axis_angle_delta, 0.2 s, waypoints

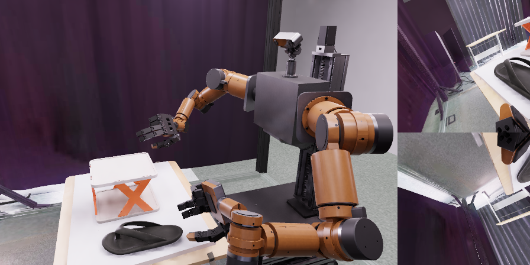R 642 -392 130, 74 -23 -63, -67 -20 -72, 115, tips -95 -58 161, -151 -178 143, -128 -201 141, -37 -90 43, -19 -109 35. L 641 352 108, 88 2 -48, 14 -97 22, 115, tips -95 59 160, -151 180 143, -127 202 141, -37 90 43, -18 109 36. Base. Camera 859 1121 729, -30 -89 -34, -95 32 0

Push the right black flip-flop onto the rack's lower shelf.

right position: 1.6 1.6 -1.0; rotation: -0.81 0.13 0.57 13.1; gripper: 11.4; thumb: 0.1 0.0 0.0; index: 0.0 0.0 0.0; middle: 0.0 0.0 0.0; ring: 0.0 0.0 -0.1; little: 0.0 0.0 -0.1
left position: 0.6 -1.3 -1.0; rotation: 0.81 -0.50 -0.30 0.2; gripper: 11.4; thumb: 0.0 0.0 0.0; index: 0.0 0.0 0.0; middle: 0.1 -0.1 0.0; ring: 0.0 0.0 -0.1; little: 0.0 0.0 0.0
base: -0.1 -0.1 0.0
